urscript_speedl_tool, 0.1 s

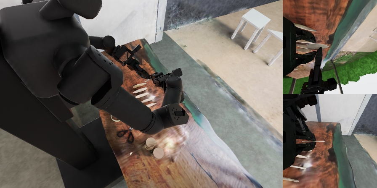R 78 851 711, -23 71 66, 38 69 -62, 4. L 48 851 709, 72 61 -34, 36 -74 -57, 38. Camera 960, 0 83 56, 100 0 0

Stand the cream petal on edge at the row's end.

speedl(in_tool([0.000, 0.000, 0.000, 0.00, 0.00, 0.00]), a=5) # right
rq_move(255) # right
speedl(in_tool([0.007, -0.010, -0.055, 0.00, 0.00, 0.00]), a=5) # left
rq_move(140) # left
